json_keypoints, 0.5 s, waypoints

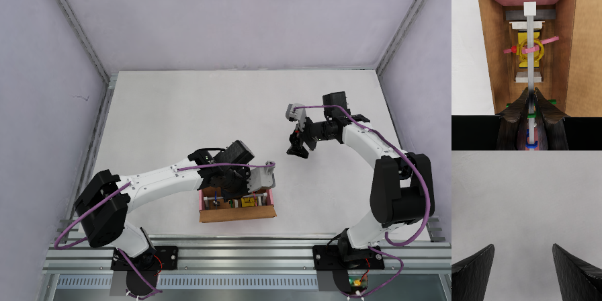R 344 -161 100, 26 74 -62, 94 -34 0, 65. L 166 13 87, 3 -49 -87, -100 -7 0, 6. Camera -167 21 946, 50 4 -87, 0 -100 -4
{"right": {"points": [312.5, -249.6, 175.4, 304.0, -147.0, 100.5, 384.2, -175.8, 100.4]}, "left": {"points": [162.2, 71.6, 191.5, 153.4, 12.0, 86.9, 179.2, 13.7, 86.9]}}

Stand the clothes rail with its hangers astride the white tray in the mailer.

{"right": {"points": [312.6, -249.6, 175.2, 303.8, -146.8, 100.4, 384.4, -175.7, 100.3]}, "left": {"points": [162.0, 71.4, 184.5, 156.8, 11.4, 80.2, 176.8, 12.9, 80.3]}}
